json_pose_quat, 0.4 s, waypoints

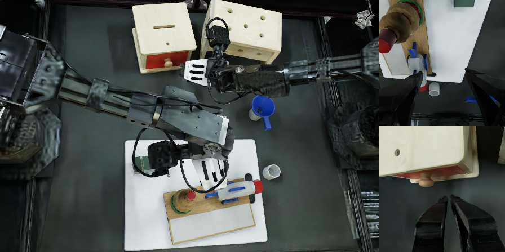R 179 47 65, 52 42 -75, 14 -90 -41, 3. L -96 32 162, 2 -11 -99, 99 15 0, 56. Camera -252 200 863, 32 -18 -93, -6 -98 17
{"right": {"position": [0.179, 0.047, 0.065], "rotation": [0.221, -0.935, -0.009, -0.278], "gripper": 0.003}, "left": {"position": [-0.096, 0.032, 0.162], "rotation": [0.042, 0.653, 0.756, -0.034], "gripper": 0.056}}

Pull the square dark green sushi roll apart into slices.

{"right": {"position": [0.180, 0.047, 0.065], "gripper": 0.002}, "left": {"position": [-0.086, 0.086, 0.148], "rotation": [0.072, 0.649, 0.755, -0.060]}}
